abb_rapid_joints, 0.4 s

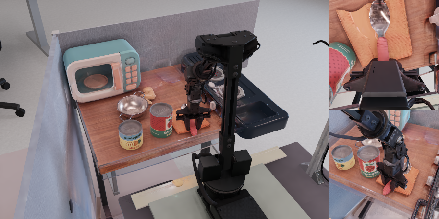R joints -9 7 42 2 40 2, 238 -41 20, 0 0 -100, -25 -97 0, 23. Camera -383 287 641, 73 -28 -63, -36 -93 0
MoveAbsJ [-9.2,7.1,42.3,2.4,40.5,2.5], vmax, fine, tool0;
g_MoveTo 23.3;

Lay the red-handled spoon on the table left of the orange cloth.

MoveAbsJ [-8.6,-2.3,37.0,1.4,56.1,9.6], vmax, fine, tool0;
g_MoveTo 0.0;
